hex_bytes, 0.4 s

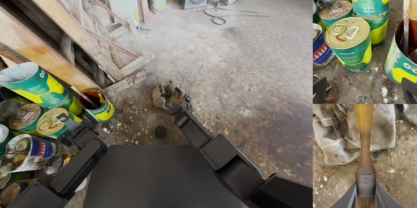R 129 628 317, -3 84 54, 81 34 -48, 24. L -384 494 165, -73 50 46, 58 10 81, 99. Base. Camera 785, 0 86 50, 100 0 0

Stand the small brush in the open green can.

8487217B59408D768FFFF94DA147C05F77EA95A000800800803
